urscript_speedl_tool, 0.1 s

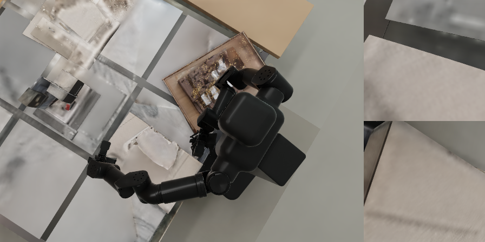R 85 1310 -61, -26 75 -62, -94 -5 33, 0. L -481 1312 -104, -30 95 6, 91 30 -27, 0. Camera 1386, 1 99 10, 100 -1 0

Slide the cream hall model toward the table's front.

speedl(in_tool([-0.012, -0.017, -0.018, 0.00, 0.00, 0.00]), a=5) # right
rq_move(255) # right
speedl(in_tool([0.064, -0.004, -0.001, -0.02, 0.00, 0.05]), a=5) # left
rq_move(255) # left
